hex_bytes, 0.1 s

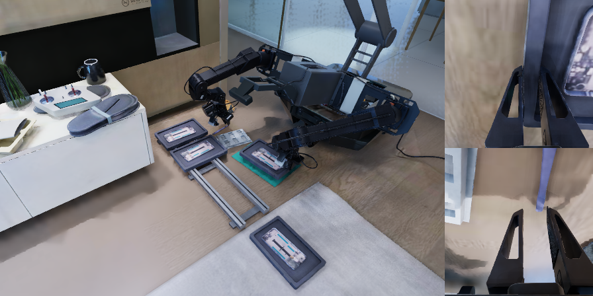R 24 990 1353, 23 95 20, -69 1 72, 20. L 315 956 955, 1 100 -1, -70 1 71, 10. Camera 1024, 0 66 75, 100 0 0

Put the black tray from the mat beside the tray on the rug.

84179F7658208278C2AAD85269C7F58148037FDFFF
